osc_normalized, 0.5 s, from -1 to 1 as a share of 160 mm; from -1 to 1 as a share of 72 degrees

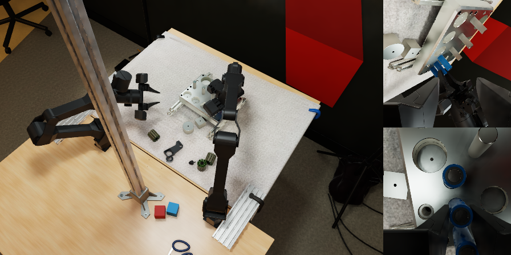R 393 -54 102, 8 31 -95, 97 -26 0, 15. L 237 157 173, 73 -50 -47, 67 41 62, 34. Camera -339 -418 1217, 44 30 -85, 57 -82 0

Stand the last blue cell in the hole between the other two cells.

[0.003, 0.000, 0.071, 0.006, 0.001, -0.001, 0.33, 0.000, 0.000, 0.000, 0.000, 0.000, 0.000, 0.21]
